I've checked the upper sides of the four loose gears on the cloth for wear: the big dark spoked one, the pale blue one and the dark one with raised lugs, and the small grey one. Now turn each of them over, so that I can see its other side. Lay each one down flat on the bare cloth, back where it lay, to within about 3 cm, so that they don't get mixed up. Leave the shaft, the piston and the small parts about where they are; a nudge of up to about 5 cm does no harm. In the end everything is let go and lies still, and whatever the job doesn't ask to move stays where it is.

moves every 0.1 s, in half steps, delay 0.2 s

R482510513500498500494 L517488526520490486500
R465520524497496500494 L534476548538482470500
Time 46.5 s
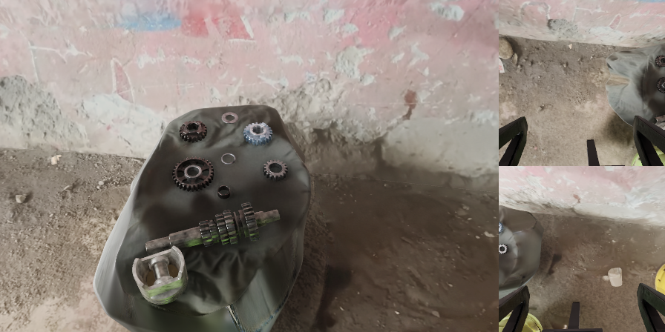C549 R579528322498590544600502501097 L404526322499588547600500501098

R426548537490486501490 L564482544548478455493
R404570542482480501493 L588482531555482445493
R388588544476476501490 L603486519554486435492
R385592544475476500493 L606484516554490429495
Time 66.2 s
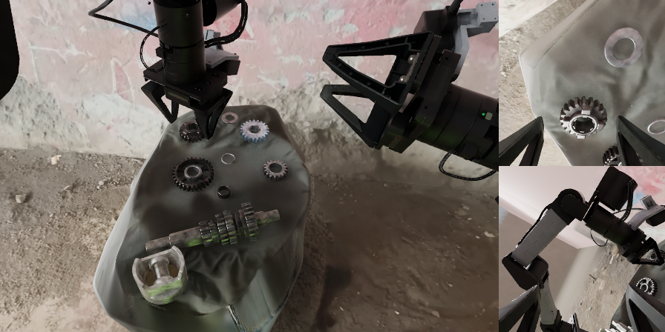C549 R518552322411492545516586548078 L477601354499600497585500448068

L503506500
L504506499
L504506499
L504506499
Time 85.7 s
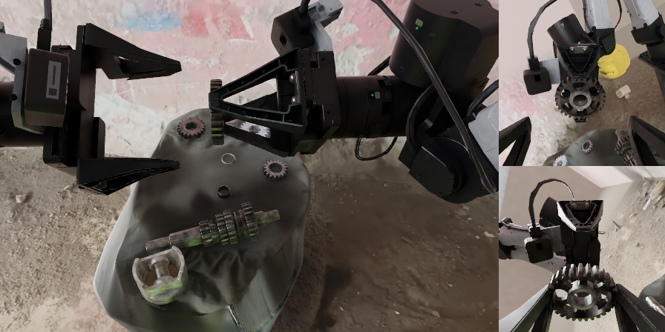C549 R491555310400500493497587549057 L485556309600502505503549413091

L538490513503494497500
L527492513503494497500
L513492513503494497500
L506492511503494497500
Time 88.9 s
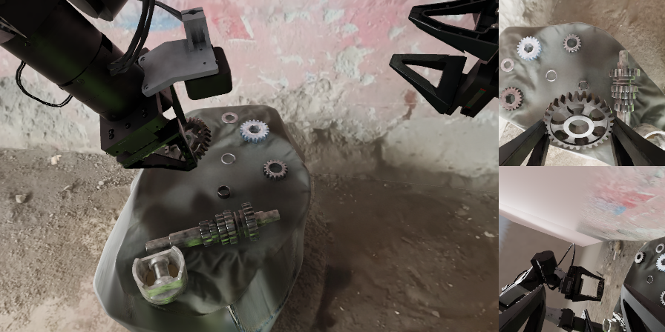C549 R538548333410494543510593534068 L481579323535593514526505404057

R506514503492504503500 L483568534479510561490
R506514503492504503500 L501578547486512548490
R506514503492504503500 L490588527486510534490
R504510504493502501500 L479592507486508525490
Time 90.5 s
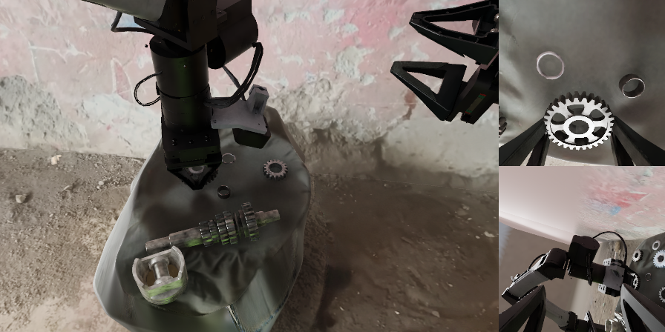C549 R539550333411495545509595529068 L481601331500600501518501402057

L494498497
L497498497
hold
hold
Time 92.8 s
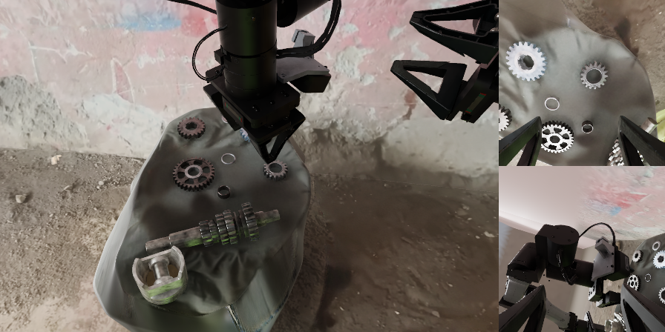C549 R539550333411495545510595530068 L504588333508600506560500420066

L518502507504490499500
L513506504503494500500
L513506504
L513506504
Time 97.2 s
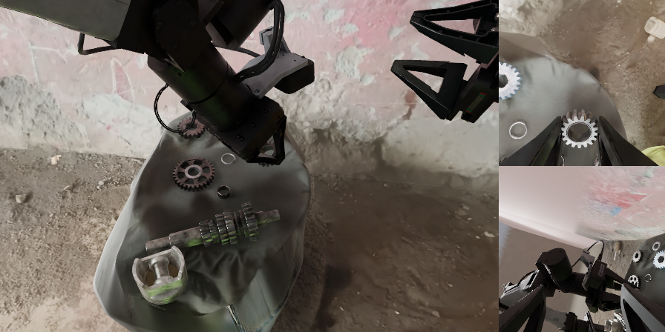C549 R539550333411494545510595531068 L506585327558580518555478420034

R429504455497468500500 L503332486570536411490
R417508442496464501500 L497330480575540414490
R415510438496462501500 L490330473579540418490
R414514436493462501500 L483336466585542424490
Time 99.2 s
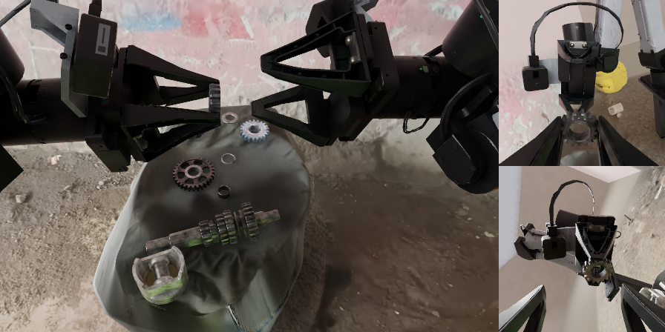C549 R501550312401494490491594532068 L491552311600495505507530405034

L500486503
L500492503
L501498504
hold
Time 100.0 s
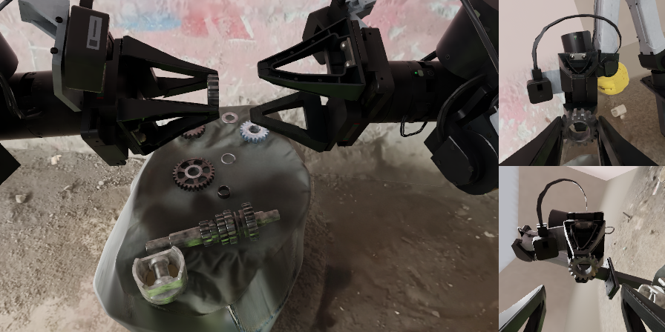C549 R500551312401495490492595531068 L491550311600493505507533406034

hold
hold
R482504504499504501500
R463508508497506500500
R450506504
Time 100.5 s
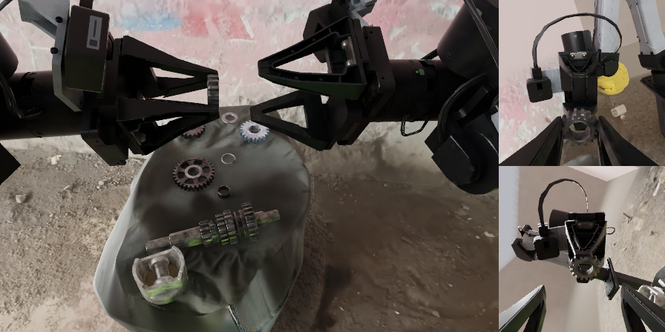C549 R499550312401495490492595531068 L491550311600493505507533406034

R448504507499502499500
R459504510
R470506510499500499500
R483512511
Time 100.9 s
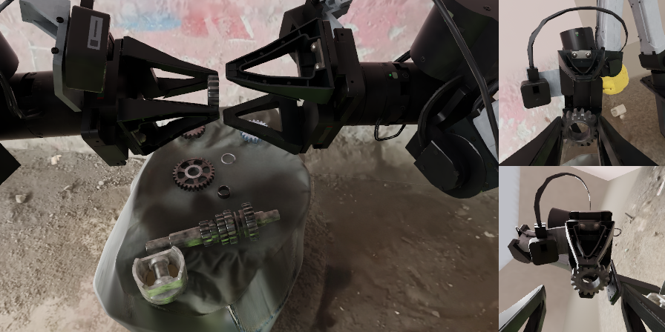C549 R492549310401494489491594532068 L491550311600493505507533406034

R489512511
R494512511
R496510510
R494510508
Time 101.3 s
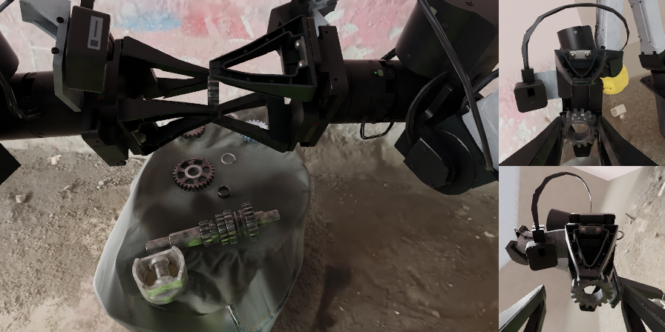C549 R491549310401494489491594532068 L491550311600493505507533406034

R494510508
R496508507497500500460
R497504503500500500460
R499500501500500500460
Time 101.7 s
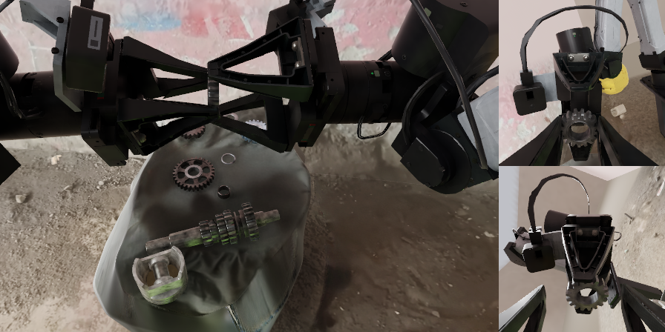C549 R490551311401495490492595531042 L491550311600493505507533406034

R500496500501500501465
R500496500501500501466
R500496500501500501466
hold
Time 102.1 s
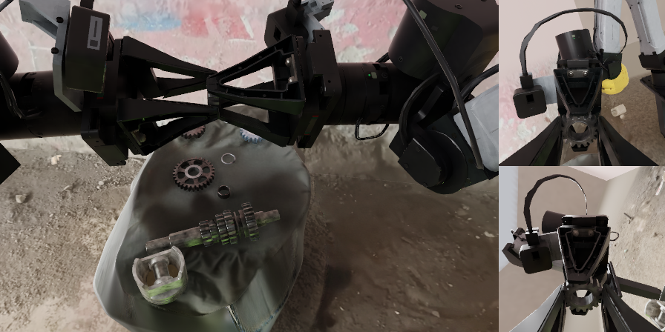C549 R490551311401495490492595531035 L491550311600493505507533406034

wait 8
L500500500500502500535
L500500500500500500535
R503532511492514486490 L477498497500502500529
R504570524480528469490 L455496494500504500500
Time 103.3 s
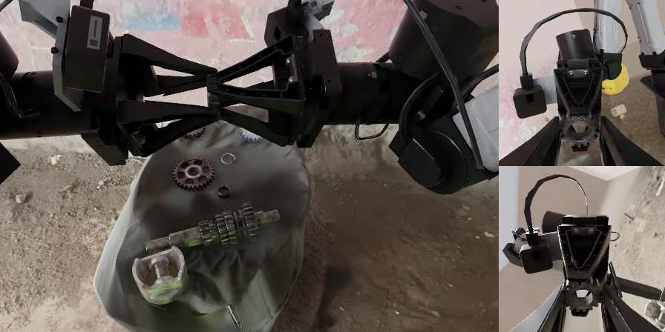C549 R490550311401494490491594532035 L491550311600493505507533406066

R517588520479536453490 L424500517499488499500
R531594506480540443490 L407502531499476499500
R545596494487536433490 L419502529500474500500
R555604490492532424490 L439498524500476500500
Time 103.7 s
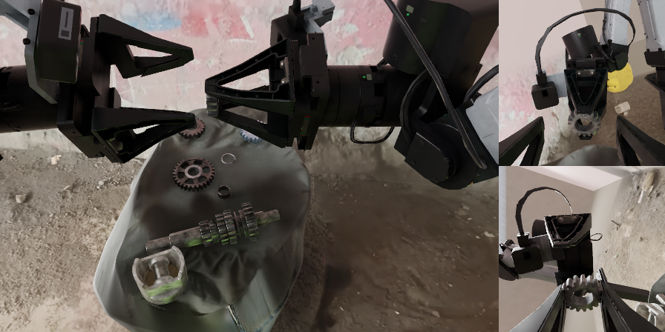C549 R491555315400507505508596527034 L481550316599493513515532407067

R559606492495524415490 L463496508500484500500
R561598496497516409490 L472502503500488500500
R559584500500506407490 L483506500497492500500
R564580499500498407490 L487508499497494500500
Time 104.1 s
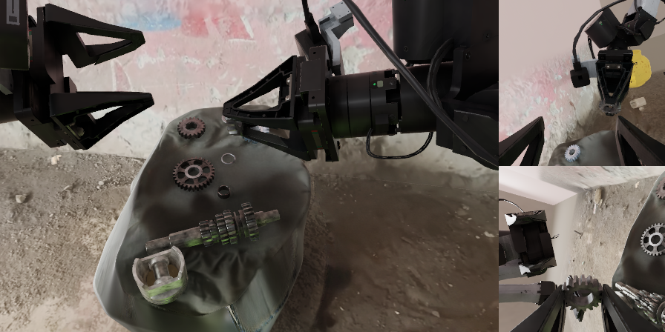C549 R496563317410538521543587524034 L474549320597493523524534409067

R565580495497488404490 L492506497
R568588492492482404490 L492506497
R568590489488474402490 L494504497
R569584485483468404490 L494504497
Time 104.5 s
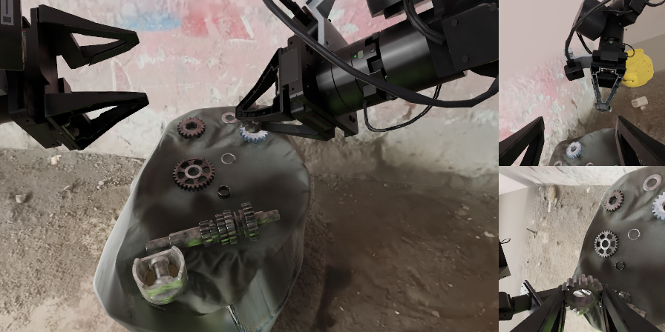C549 R500568323432569525573562529034 L473549320597493524525533409067

R567576485482462408490 L494502497
R567568482480456409490 L496498499
R559566486479454417490 L497496500
R551562494479454422490
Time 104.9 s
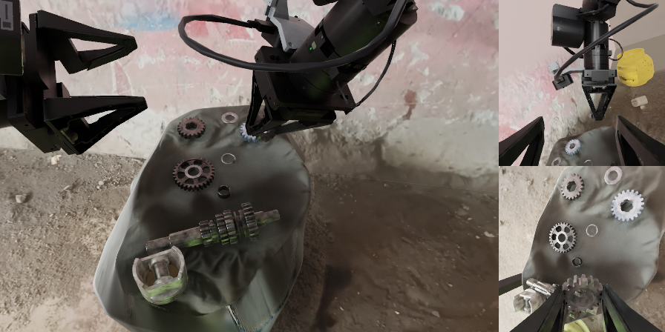C549 R504578329466593515587525542034 L472550320596493525526532409067

R534570509480460438490
R523578520483466452490
R531586503482476465490
R540588486480484472490
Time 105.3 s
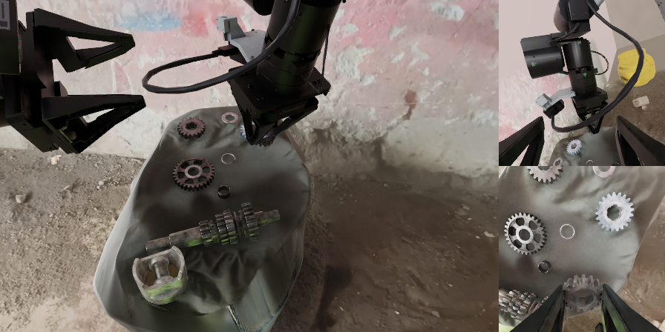C549 R503587335487599510583506555034 L472550320596493526526533409067

R544570470479492479490
R543558463479494482490
R540542461480496486490
R535532462482498487490
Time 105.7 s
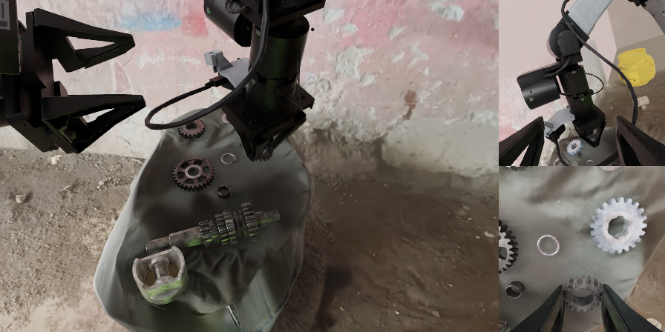C549 R504596337494600506580501560034 L472550320596493526526533409067

R534524463483498489490
R533520465483498489490
R533520465483498489490
R534520463482498487490
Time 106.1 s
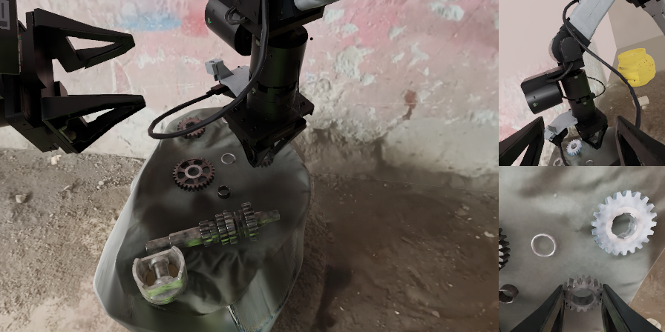C549 R504598337495600506580501560034 L472550320596493526526533409067

R530518468483498489490
R526512475487500490490
R518508482492500494490
R510502490494500497490
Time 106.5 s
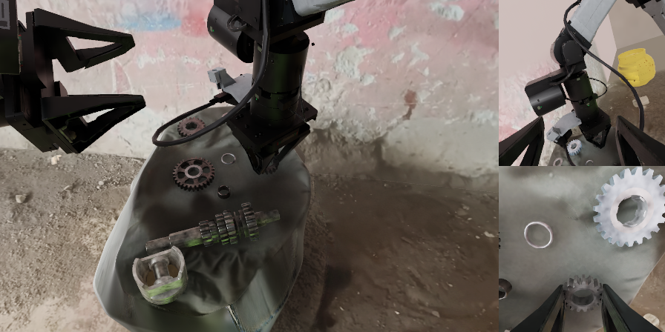C549 R507600334499600501579500561034 L472550320596493526526533409067

R503500497
hold
R496498504
R496498504
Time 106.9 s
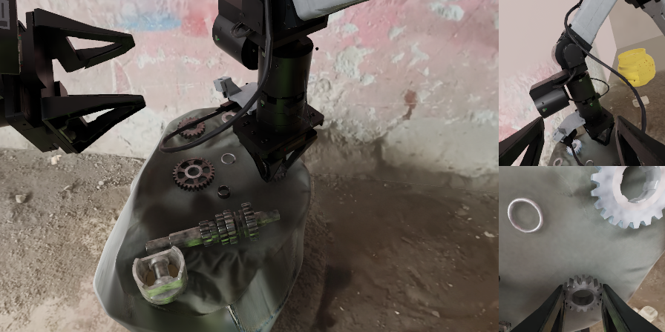C549 R509601332501600498579500561034 L472550320596493526526533409067

R496498504
R496496504
R496498504
R496498504
R496498504
R496496504
R496496504501500501523
R497498503501500501523
R507482490496500496521
R517466477490500493500
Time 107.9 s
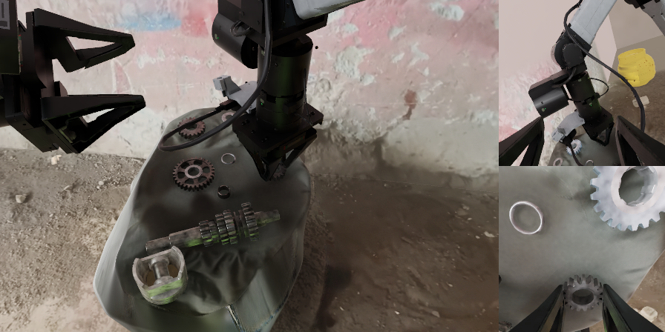C549 R508600332500600499579500561056 L472550320596493526526533409067

R524440476490498493500
R528422477492494494500
R550392485497492497500
R571366492504492504500
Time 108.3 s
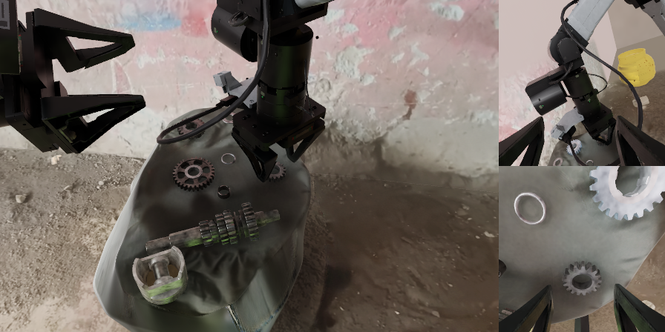C549 R510596331504600495579501562056 L472550320596493526526533409067

R603364485504494504500
R625378472
R627404461499498499500
R622428452494500497500
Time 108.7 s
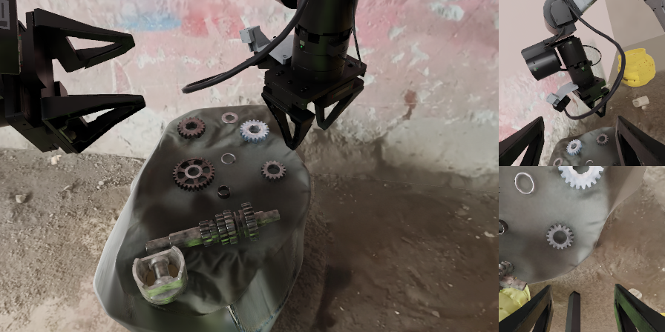C549 R523577333500600499579501562056 L472550320596493526526533409067

R586448462496500499500
R559460472500498500500
R528476477
R516488479
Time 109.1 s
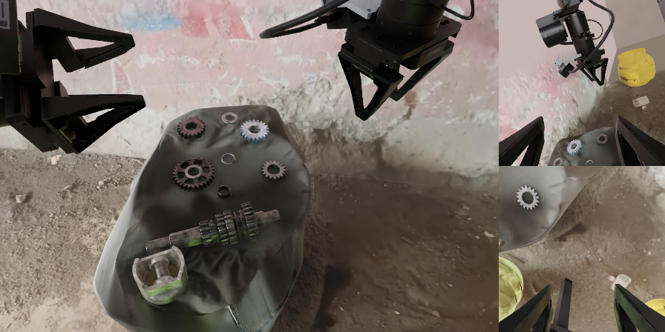C549 R538567330500600500581500559056 L472550320596493526526533409067

R510494482
R509494483
R509494483
R509494483
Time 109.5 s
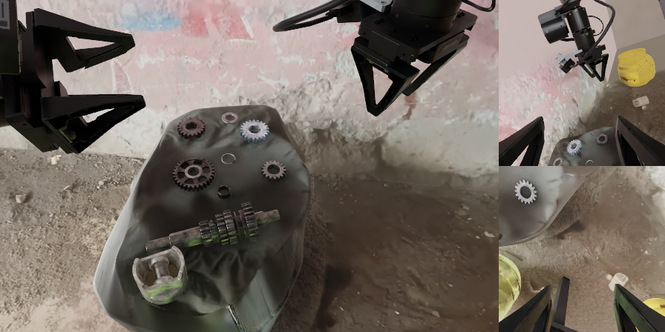C549 R539566330500600500579500561056 L472550320596493526526533409067

R509494486
R506494492
R501496496
hold
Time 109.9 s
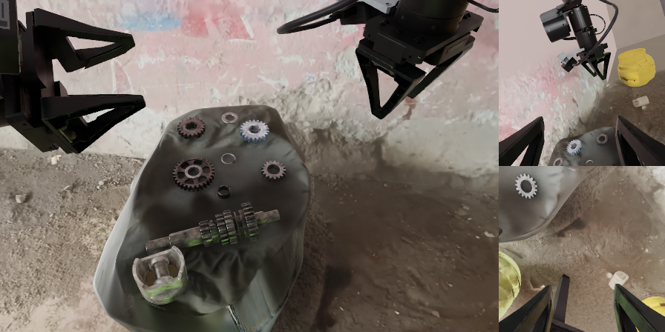C549 R540565328500600499579501561056 L472550320596493526526533409067

hold
hold
hold
hold
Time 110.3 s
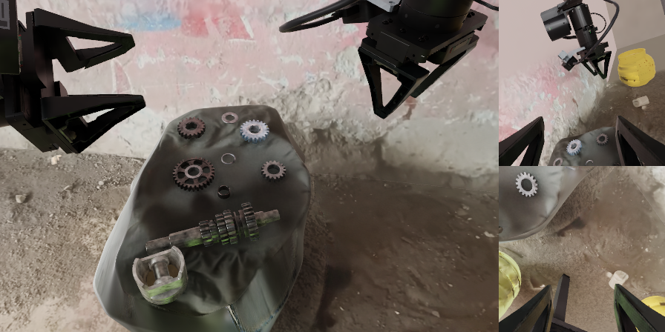C549 R540565328500600499579501561056 L472550320596493526526533409067

hold
hold
hold
hold
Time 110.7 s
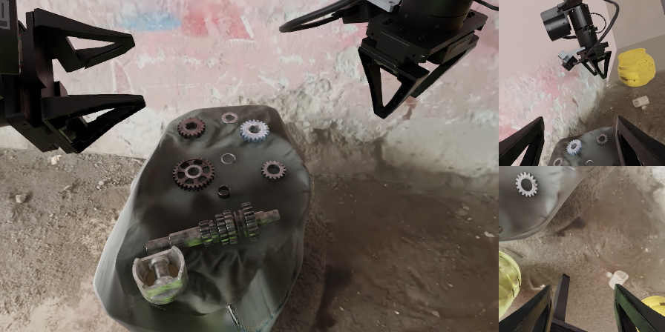C549 R540565328500600499579501561056 L472550320596493526526533409067

hold
hold
hold
hold
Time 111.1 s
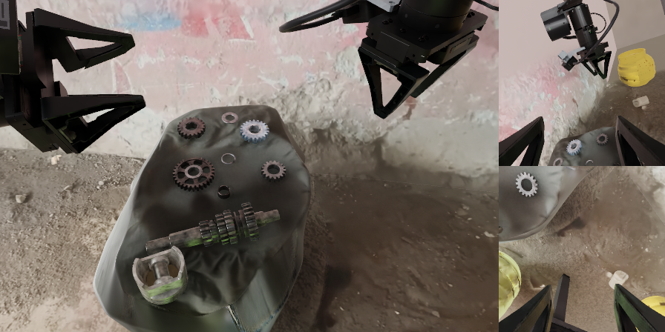C549 R540565328500600499579501561056 L472550320596493526526533409067

hold
hold
hold
hold
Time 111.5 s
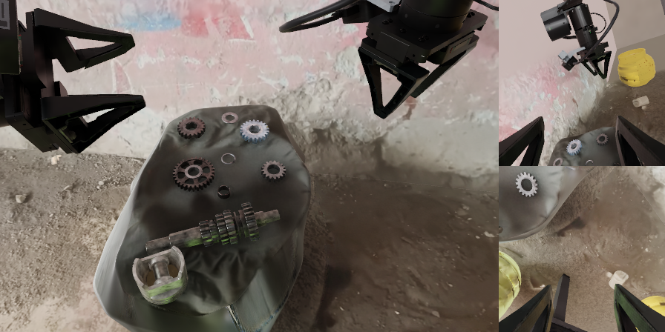C549 R540565328500600499579501561056 L472550320596493526526533409067

done
